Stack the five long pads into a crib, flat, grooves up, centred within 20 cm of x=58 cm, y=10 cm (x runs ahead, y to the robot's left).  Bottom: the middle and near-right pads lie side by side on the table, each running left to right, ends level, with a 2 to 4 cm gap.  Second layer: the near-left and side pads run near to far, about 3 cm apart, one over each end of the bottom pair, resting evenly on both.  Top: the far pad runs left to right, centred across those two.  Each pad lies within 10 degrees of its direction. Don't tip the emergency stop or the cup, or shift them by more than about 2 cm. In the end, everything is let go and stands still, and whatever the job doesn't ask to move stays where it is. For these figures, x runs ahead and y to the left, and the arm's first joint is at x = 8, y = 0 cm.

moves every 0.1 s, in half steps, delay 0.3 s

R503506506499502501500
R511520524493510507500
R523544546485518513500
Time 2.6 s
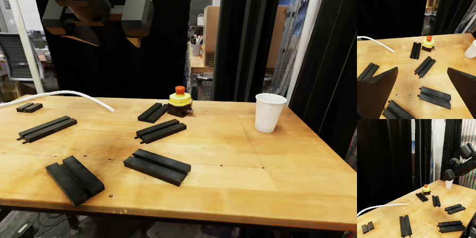C526 R468513362515564575598500480086

R534568564481528518500
R540590575478536521500
R545610579475542521500
R546624580474544520500
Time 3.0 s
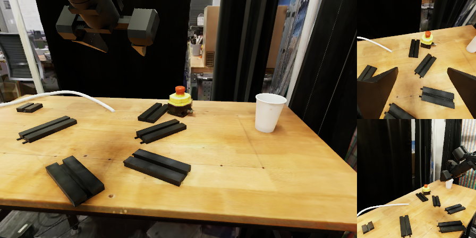C526 R472521370518572567595505469086

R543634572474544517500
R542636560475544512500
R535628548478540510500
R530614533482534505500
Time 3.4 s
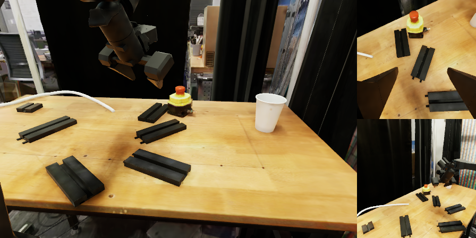C526 R481546384525585545580508441086

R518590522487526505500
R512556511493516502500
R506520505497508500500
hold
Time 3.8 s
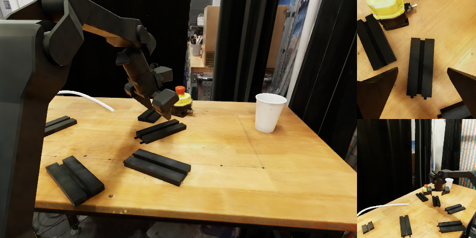C526 R487570391530592526563501422086

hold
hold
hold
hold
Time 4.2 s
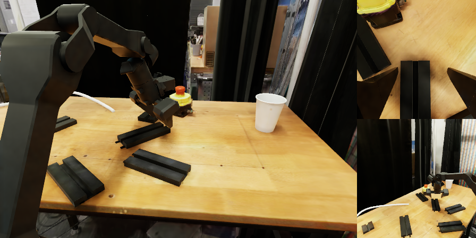C526 R487573391531592523560500420086

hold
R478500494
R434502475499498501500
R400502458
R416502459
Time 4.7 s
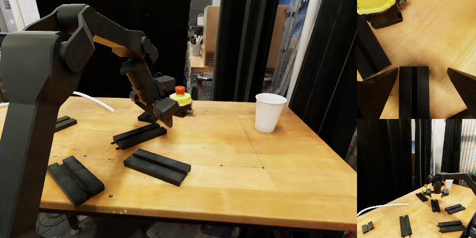C526 R487573391531592523560500420086

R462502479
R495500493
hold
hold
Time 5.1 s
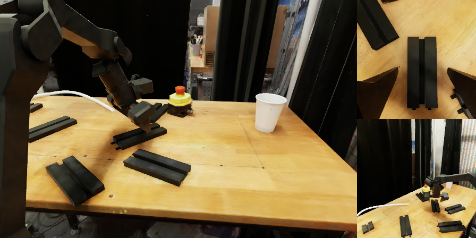C526 R471573384531592523561500421086

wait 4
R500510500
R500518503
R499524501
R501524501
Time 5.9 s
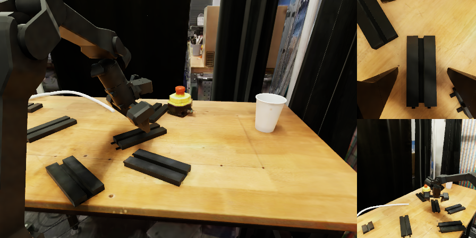C526 R472573384531592523561500420086

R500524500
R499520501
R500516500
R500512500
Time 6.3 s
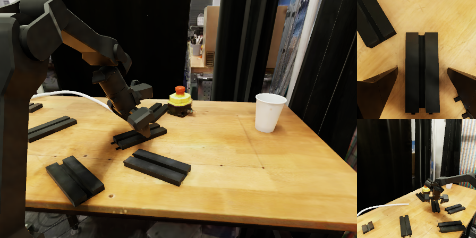C526 R472578384531592523561500420086

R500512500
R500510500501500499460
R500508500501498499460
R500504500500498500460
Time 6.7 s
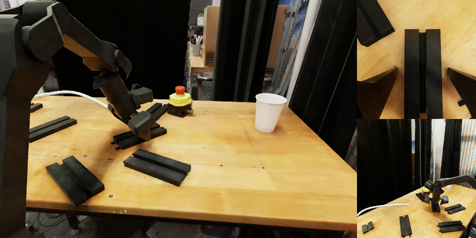C526 R472580384531592523561500420086

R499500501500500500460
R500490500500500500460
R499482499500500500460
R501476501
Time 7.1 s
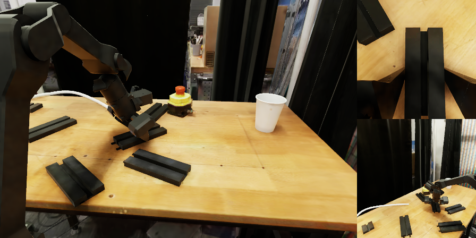C526 R472581384531592524561500421059

R500474500
R501474499
R500476500
R500484500
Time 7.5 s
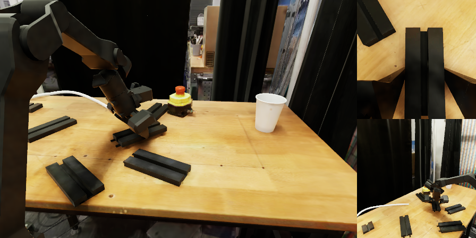C526 R472577384531592524561500421059

R499492501
R500498500
hold
hold
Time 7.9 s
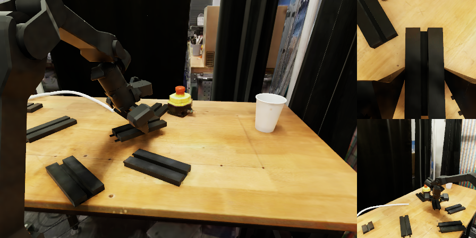C526 R472574384531592524561500421059

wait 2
R493500505500484500490
R488500508499468499490
R485500508499460499490
R485500508500458500490
R488500508500460500490
R485500508500460497490
